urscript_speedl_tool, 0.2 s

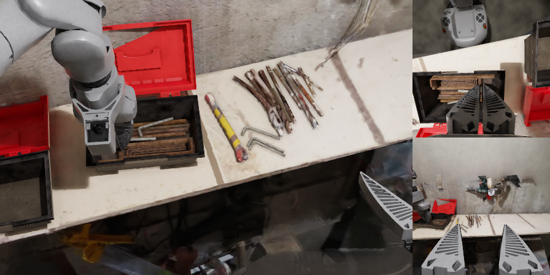R 286 655 335, -18 34 92, 98 -1 19, 119. L -168 843 493, 0 100 8, -100 0 -8, 5. Camera 874, 0 86 52, 100 0 0

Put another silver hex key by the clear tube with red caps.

speedl(in_tool([0.000, 0.000, 0.000, 0.00, 0.00, 0.00]), a=5) # right
rq_move(3) # right
speedl(in_tool([0.008, -0.020, -0.077, 0.00, 0.00, 0.00]), a=5) # left
rq_move(255) # left
